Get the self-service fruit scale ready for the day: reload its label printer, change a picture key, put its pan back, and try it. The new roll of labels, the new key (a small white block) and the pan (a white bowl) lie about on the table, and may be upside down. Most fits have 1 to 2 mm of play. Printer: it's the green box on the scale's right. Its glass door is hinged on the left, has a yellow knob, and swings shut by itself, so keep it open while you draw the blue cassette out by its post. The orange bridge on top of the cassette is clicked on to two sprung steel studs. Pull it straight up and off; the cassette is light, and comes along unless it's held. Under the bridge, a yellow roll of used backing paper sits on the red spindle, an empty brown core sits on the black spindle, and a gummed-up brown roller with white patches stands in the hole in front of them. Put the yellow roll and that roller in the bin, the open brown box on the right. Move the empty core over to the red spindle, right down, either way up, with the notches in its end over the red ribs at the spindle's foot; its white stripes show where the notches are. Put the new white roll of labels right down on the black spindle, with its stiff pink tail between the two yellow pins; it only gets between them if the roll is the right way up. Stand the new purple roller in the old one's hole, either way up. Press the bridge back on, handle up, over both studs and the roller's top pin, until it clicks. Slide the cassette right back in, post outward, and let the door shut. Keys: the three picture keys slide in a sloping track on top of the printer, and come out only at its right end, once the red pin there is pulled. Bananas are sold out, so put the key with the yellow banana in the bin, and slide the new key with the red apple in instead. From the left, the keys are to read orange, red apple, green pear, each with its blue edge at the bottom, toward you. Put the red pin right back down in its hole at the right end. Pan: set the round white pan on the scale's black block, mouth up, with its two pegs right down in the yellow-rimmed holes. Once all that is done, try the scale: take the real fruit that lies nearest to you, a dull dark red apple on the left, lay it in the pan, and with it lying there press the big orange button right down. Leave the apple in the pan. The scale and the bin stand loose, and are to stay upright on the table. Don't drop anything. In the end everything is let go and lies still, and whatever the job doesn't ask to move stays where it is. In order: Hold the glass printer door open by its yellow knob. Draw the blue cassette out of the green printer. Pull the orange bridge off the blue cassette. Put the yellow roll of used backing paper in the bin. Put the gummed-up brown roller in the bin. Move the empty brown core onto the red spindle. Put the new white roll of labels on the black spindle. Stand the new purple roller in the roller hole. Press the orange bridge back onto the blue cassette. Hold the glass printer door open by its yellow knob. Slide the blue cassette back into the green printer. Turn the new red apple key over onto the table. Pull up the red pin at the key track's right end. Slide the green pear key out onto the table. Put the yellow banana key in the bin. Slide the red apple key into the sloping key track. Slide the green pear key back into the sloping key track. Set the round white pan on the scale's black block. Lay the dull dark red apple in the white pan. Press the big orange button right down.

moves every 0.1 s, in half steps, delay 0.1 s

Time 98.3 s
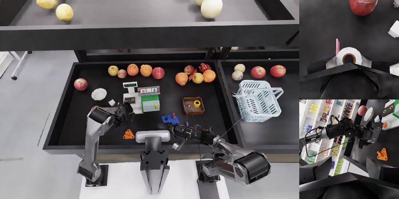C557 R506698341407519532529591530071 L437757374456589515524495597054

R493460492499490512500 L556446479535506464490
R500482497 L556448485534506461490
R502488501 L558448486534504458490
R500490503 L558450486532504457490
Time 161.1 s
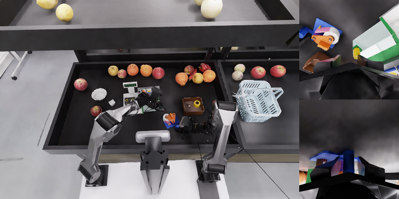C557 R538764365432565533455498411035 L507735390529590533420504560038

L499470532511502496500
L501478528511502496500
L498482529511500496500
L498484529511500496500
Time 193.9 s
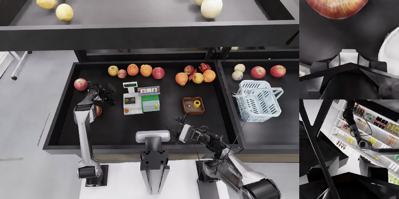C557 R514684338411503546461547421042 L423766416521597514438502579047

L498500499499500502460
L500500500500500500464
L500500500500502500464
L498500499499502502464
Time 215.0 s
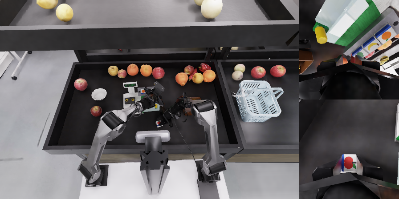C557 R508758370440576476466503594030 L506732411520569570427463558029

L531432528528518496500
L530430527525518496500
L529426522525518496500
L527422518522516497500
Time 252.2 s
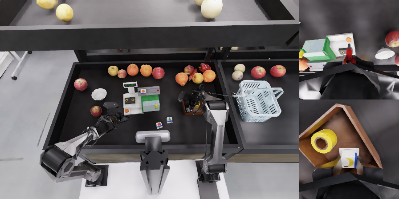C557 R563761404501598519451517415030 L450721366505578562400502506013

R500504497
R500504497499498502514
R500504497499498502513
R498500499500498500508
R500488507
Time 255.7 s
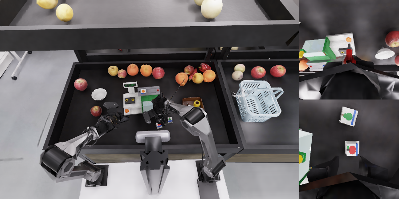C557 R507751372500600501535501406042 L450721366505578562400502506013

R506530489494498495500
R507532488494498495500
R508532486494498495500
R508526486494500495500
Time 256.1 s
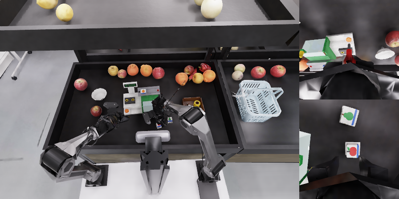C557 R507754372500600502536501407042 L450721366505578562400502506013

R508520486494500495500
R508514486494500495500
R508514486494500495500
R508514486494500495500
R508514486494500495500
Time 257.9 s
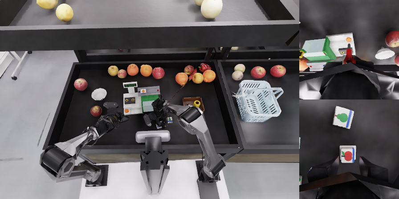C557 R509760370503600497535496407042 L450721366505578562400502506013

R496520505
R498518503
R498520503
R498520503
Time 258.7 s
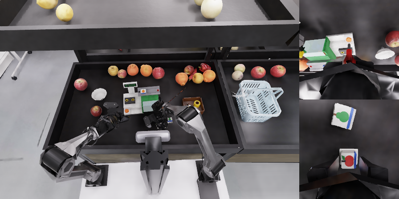C557 R508765370503600498535497407042 L450721366505578562400502506013

hold
hold
hold
hold
hold
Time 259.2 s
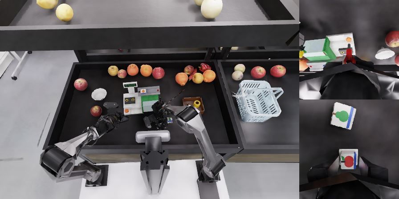C557 R508766370503600498536497407042 L450721366505578562400502506012

R499500502502500501460
R499498502502500501460
R499498502502500501471
R499498502502500501471
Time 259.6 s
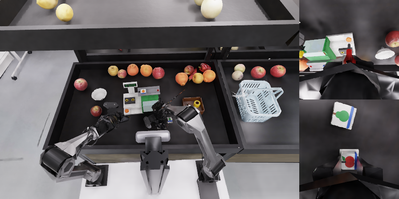C557 R508766370503600498536498407029 L450721366505578562400502506012

R500498500502500501471
hold
hold
hold
hold
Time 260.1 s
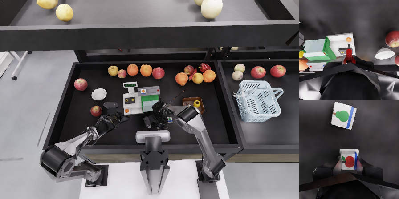C557 R508766370502600499535498407029 L450721366505578562400502506012

R502462497
R503426492
R509394492
R513378492501498498490
R534378515510492497490
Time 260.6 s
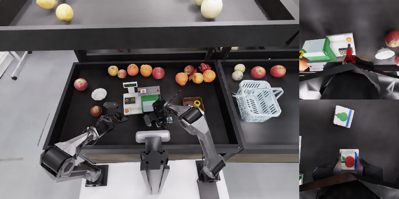C557 R509753369501600500536499407029 L450721366505578562400502506012

R550380540518484496490
R564380561526480495490
R574382571530478493490
R552414581530478493490
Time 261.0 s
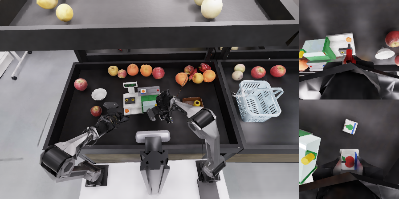C557 R516734376501599511543509410029 L450721366505578562400502506012

R527444590529476494490
R508468596528478493490
R499480602529478494490
R492490607529478494490
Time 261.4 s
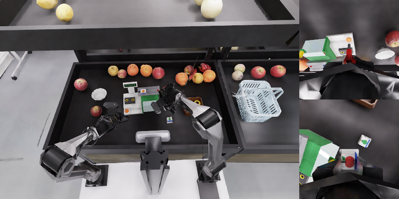C557 R519727388501597524553520417029 L450721366505578562400502506012

R490492610531478496490
R492492587525482496490
R491488588527482498490
R490484590528482496490
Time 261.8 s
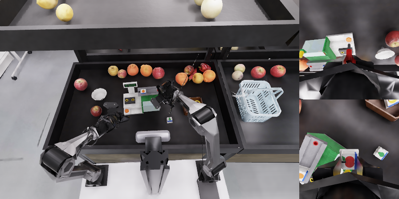C557 R517729400500594533560526425029 L450721366505578562400502506012

R489480592530482497490
R491478586528484499490
R493478570524488498490
R496482559520490500490
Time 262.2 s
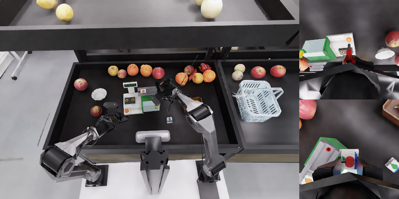C557 R515730409498591541566532432029 L450721366505578562400502506012

R496486552518492499490
R497488550517494500490
R497486548517494500490
R498484546517494500490
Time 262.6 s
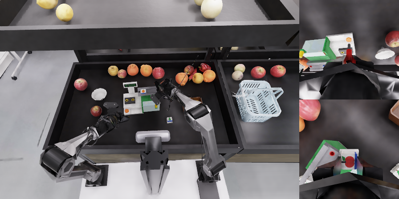C557 R515733413498590543567533433029 L450721366505578562400502506012

R496480545517494500490
R496480545517494500490
R498478543514494501490
R498474539514494501490
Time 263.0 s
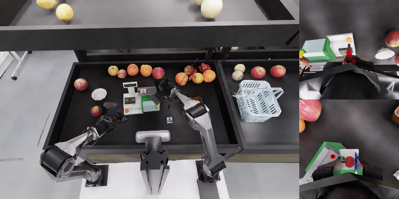C557 R515735415498590544567534434029 L450721366505578562400502506012

R499470534514494501490
R498470529514496501490
R497468528513496502490
R497468528513496502490
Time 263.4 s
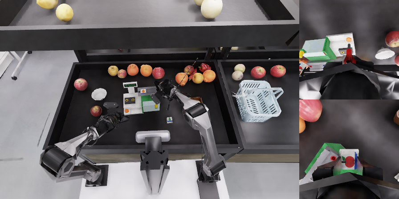C557 R515735416498590544568533435029 L450721366505578562400502506012

R498470529513496502490
R499474524512498501490
R500480517509498502490
R498488509
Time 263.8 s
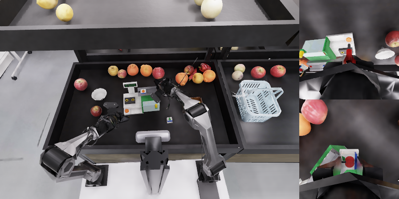C557 R515733418497588548569537437030 L450721366505578562400502506012

R499492504
R499494502
R500496500
R500496500
R500496500
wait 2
R501504506501502498490
R502512511
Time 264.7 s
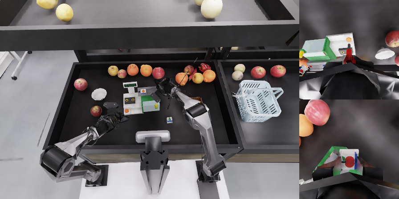C557 R515732419496587549569538438030 L450721366505578562400502506012

R502518514
R500528513500504500490
R500530510
R498526509
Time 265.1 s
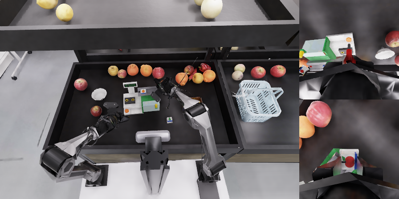C557 R515734421497586550569538439030 L450721366505578562400502506012

R497516510499510504490
R498508513498516509490
R499504514496526515490
R500500517498532519490
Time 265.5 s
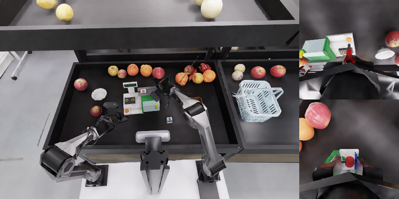C557 R515735423498586550564540435030 L450721366505578562400502506012

R495496514498538523490
R494498508496540525490
R491498506497540528490
R489498504500540527490
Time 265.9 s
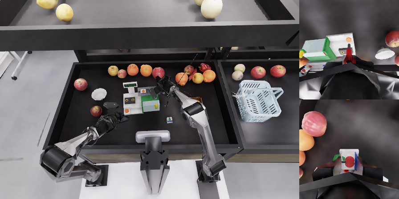C557 R515734424499587549546544422030 L450721366505578562400502506012

R488498503501540528490
R488498503501540528490
R488500503501538526490
R486500502501536526490
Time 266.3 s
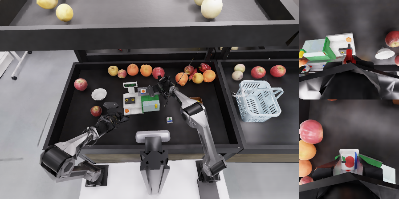C557 R514735423500588548523547415030 L450721366505578562400502506012

R487500500503526520490
R487500500502518514490
R485502496501508508490
R484502495
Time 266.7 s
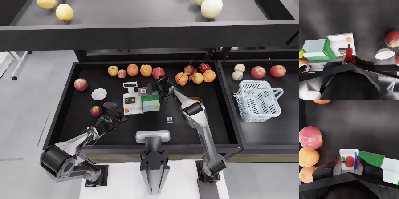C557 R513735423500588548509547412030 L450721366505578562400502506012

R479502494
R475500494
R472500494502498501490
R471500496
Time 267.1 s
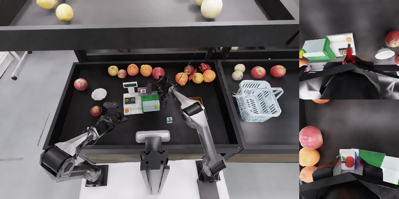C557 R512735422499588548509548413030 L450721366505578562400502506012

R475500496
R481500496
R488502496
R490502497
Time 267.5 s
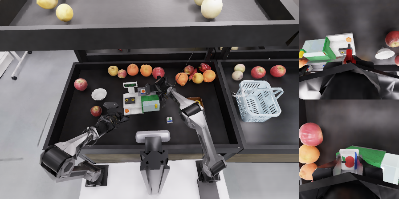C557 R510735422499587549510548413030 L450721366505578562400502506012

R490500497
R492500497
R497502498
hold
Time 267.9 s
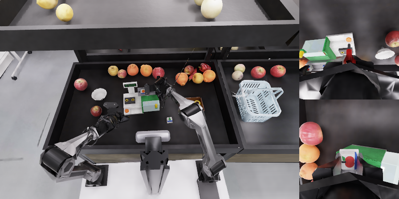C557 R509735422499587549509549413030 L450721366505578562400502506012

hold
R484500495500500500507
R469500494
R460500493
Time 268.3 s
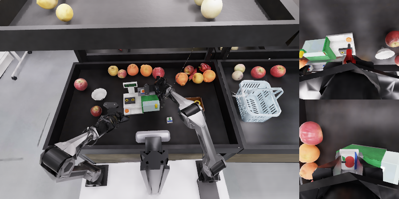C557 R507735422499587549509549413030 L450721366505578562400502506012

R462498494
R472498494
R485498496
R490500497
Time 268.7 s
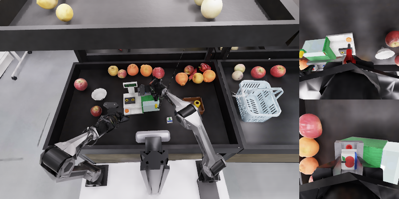C557 R501735421498587549509549413030 L450721366505578562400502506012

R490498497
R487498498
R487498498
R485498496
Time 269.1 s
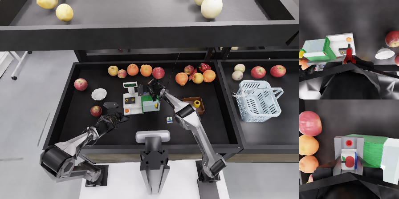C557 R499735421498587549509549413030 L450721366505578562400502506012

R491498498
hold
hold
R506498499
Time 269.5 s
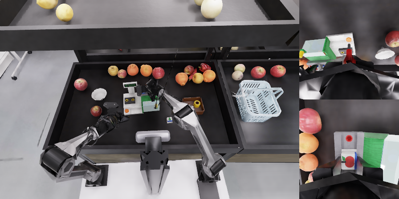C557 R497735421498587549509549413030 L450721366505578562400502506012

R506498499
R504500501
R503500500
R503500500
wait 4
R503500500499500502514
R503500500499500502514
R501500498500500500509
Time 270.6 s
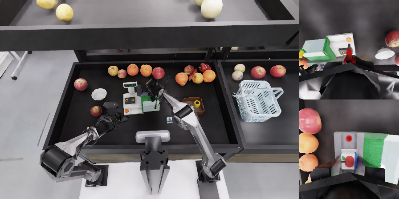C557 R497735421499587549509549413042 L450721366505578562400502506012

hold
hold
hold
R502470481499500502500
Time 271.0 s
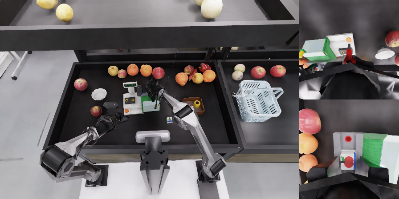C557 R497735420499587549510548413043 L450721366505578562400502506012

R506442462
R524448445488498503500
R539468434478498503500
R550494427469496504500
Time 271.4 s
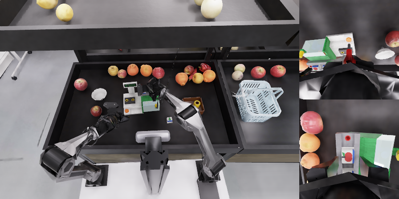C557 R499726413497589545509546411043 L450721366505578562400502506012

R542510451476498502500
R540526453476498502500
R541540448473498502500
R547552438468496503500
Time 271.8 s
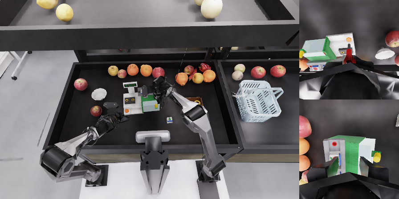C557 R507726404496594534509534406043 L450721366505578562400502506012

R535544454475496504500
R531550458476496505500
R531560456475498506500
R536572449472498507500
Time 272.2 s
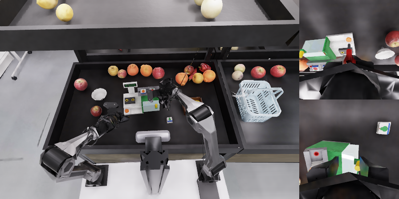C557 R514731397494597522510523403043 L450721366505578562400502506012

R527562458478498506500
R523564460479498504500
R525572456478498506500
R528580453475498506500
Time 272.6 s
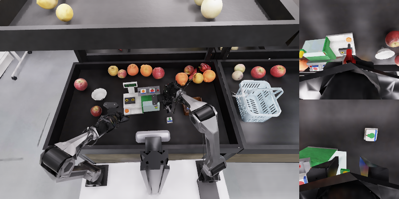C557 R520739391492599513511514402043 L450721366505578562400502506012

R523570460476500505500
R518566463479500504500
R514566465480500503500
R514568465480500503500
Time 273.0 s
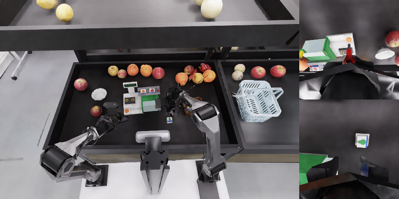C557 R523745387490599508512509401043 L450721366505578562400502506012

R512566467480502503500
R510562467480502503500
R508556469482502501500
R508554469482502501500
